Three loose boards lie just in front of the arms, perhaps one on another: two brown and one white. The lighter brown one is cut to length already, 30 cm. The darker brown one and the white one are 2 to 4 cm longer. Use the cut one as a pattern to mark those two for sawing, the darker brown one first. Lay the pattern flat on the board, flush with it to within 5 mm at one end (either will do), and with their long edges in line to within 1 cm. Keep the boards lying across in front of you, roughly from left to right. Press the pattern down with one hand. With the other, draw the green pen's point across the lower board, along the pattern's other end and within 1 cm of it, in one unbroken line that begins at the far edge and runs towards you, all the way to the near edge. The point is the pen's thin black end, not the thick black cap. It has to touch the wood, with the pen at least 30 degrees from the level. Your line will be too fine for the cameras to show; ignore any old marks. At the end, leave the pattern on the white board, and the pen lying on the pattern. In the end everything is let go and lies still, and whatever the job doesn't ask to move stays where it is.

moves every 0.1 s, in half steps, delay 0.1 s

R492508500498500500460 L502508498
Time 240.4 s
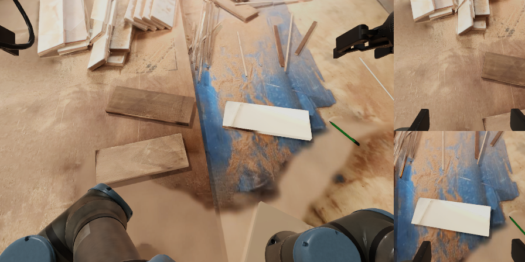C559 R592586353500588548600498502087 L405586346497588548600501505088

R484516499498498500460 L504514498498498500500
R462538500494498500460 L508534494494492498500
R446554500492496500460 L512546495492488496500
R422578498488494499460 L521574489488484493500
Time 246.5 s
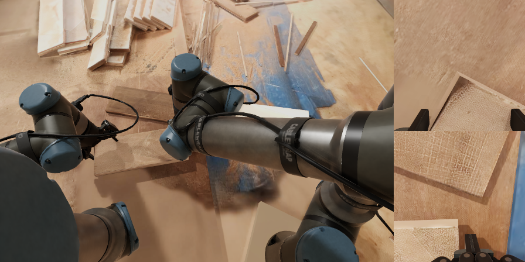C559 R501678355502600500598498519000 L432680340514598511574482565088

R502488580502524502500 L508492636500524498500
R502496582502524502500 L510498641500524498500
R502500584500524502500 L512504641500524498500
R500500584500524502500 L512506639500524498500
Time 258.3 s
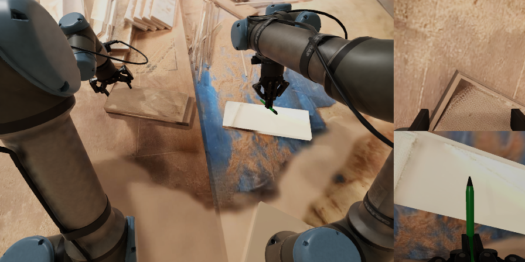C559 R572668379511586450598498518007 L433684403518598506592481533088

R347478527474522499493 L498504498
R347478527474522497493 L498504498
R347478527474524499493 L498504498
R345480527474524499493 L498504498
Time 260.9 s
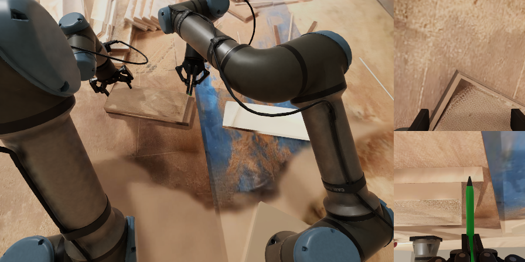C559 R501667389486558419598498482007 L433684403518598506592481533088

R497502484 L498504498
R497500482 L498504498
R495498476 L498504498
R495498470 L498504498
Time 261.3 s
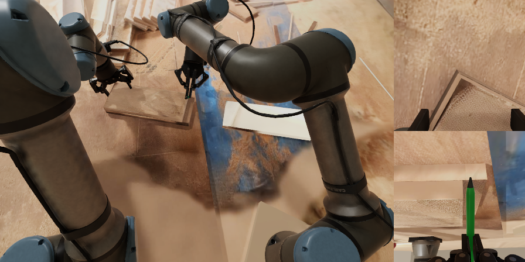C559 R501668386486558419598498482007 L433684403518598506592481533088

R494498462 L498504498
R494498462 L498504498
R494498460 L498504498
R494498462 L498504498
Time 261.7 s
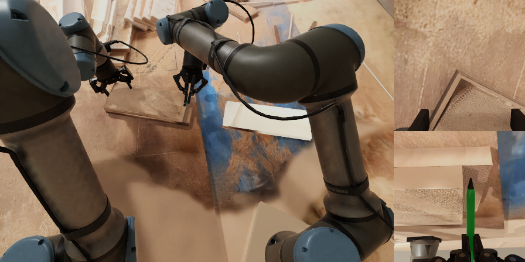C559 R500669380486558419598498482007 L433684403518598506592481533088

R492498460 L498504498
R492498460 L498504498
R492498460 L498504498
R494498460 L498504498
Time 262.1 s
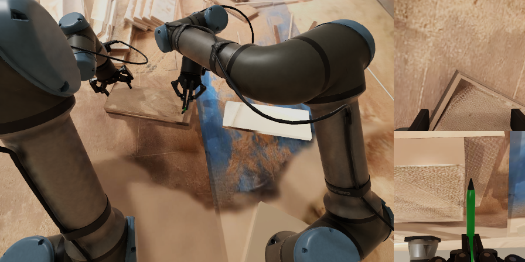C559 R498669373486558419598498482007 L433684403518598506592481533088

R494498460 L498504498
R494498460 L498504498
R494498460 L498504498
R494498460 L498504498
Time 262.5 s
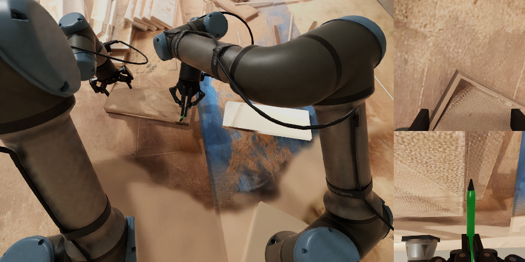C559 R497670366486558419598498482007 L433684403518598506592481533088

R494498460 L498504498
R492498460 L498504498
R492498460 L498504498
R494500460 L498504498
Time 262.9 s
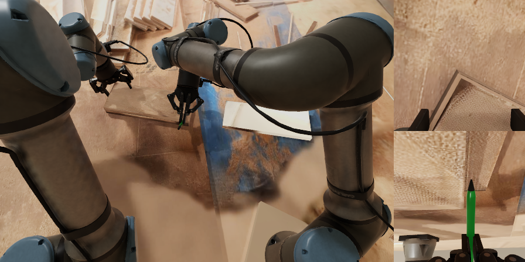C559 R496670358486558419598498482007 L433684403518598506592481533088

R494500464 L498504498
R496500466 L498504498
R495492476 L498504498
R499488482 L498504498
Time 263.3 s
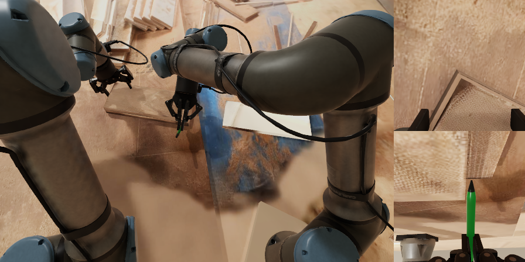C559 R495670352487558419598498482007 L433684403518598506592481533088

R498480492 L498504498
R500478496 L498504498
R500484500 L498504498
R500490500 L498504498
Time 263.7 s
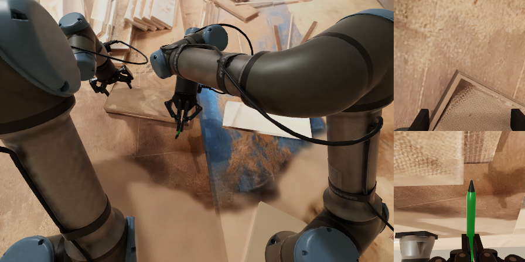C559 R494668350487558419598498482007 L433684403518598506592481533088

L498504498
L498504498
L498504498
L498504498
L498504498
L498504498
L498504498
L498504498
R502490506504500498493 L498504498
R503480512508500498493 L498504498
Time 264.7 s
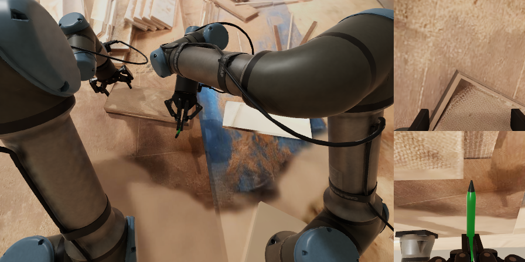C559 R494667350486558420598499482007 L433684403518598506592481533088

R510474539526500495493 L498504498
R515476561540498494493 L498504498
R526498597563498489493 L498504498
R533520616575498485493 L498504498
